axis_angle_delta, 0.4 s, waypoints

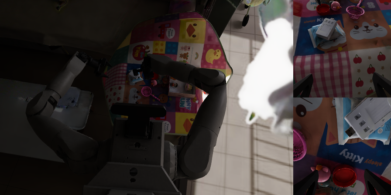R 615 5 96, 2 10 -99, 94 34 6, 68. L 601 278 148, -10 -76 -65, -99 13 0, 89. Camera -18 -38 1322, 35 2 -94, 6 -100 0

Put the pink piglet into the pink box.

right position: -2.4 -6.2 -1.3; rotation: -0.25 0.00 0.97 26.7; gripper: 7.3
left position: 0.0 0.0 0.0; rotation: 0.04 -0.99 -0.12 0.1; gripper: 9.0
